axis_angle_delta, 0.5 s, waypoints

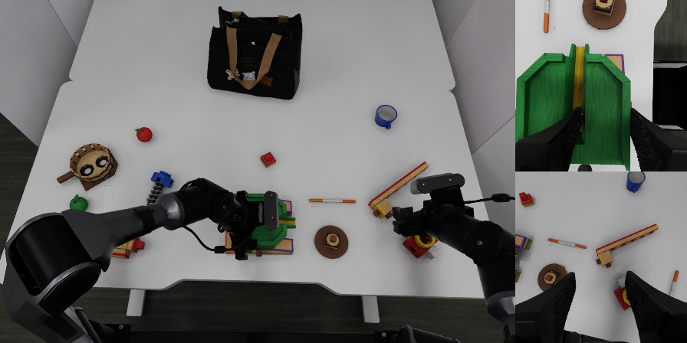R 254 -312 179, 56 13 -82, 23 -97 0, 59. L 225 3 74, 1 -35 -94, -100 -2 0, 55. Camera -3 -9 848, 44 1 -90, 3 -100 0

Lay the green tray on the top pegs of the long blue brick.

right position: -2.7 0.6 -2.4; rotation: -0.14 0.16 0.98 9.0
left position: 0.0 1.1 2.7; rotation: -0.47 -0.24 0.85 0.6; gripper: 7.0
